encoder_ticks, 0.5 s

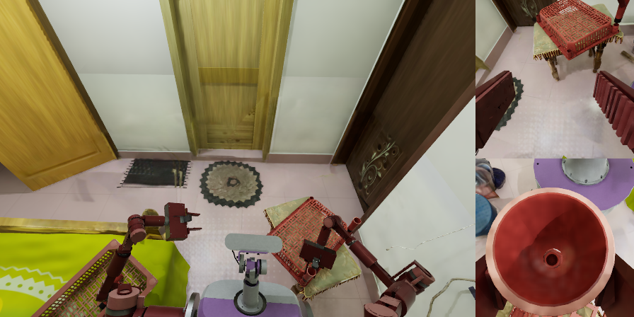R joints -17 43 40 -92 89 110 -122, 310 -329 182, -56 21 -80, 33 94 1, 38. L joints 22 61 -75 -121 -71 87 30, 431 252 425, 35 -73 -59, -94 -28 -21, 62. Camera -83 31 1427, 69 4 -72, 7 -100 1
1851,2542,2509,998,3057,3304,664,38,2302,2746,1199,667,1242,3033,2391,62

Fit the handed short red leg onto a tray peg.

1846,2543,2507,1003,3051,3298,656,0,2302,2746,1199,667,1242,3033,2391,62
